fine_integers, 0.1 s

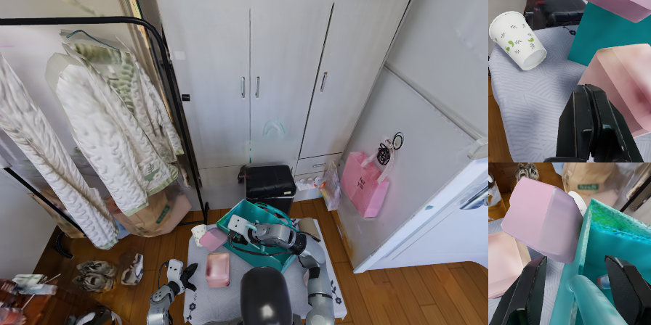R 319 89 235, 38 66 -65, 91 -39 13, 43. L 239 235 129, 75 -52 -40, -44 -85 28, 0. Camera -68 68 1039, 67 -3 -74, -4 -100 1
31925,8921,23459,-21044,-14792,-10713,4280,23911,23495,12934,22619,-3365,13459,0

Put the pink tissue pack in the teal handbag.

29046,9156,22570,-19050,-17827,-10747,2477,23864,23415,12104,21588,-4108,13522,0
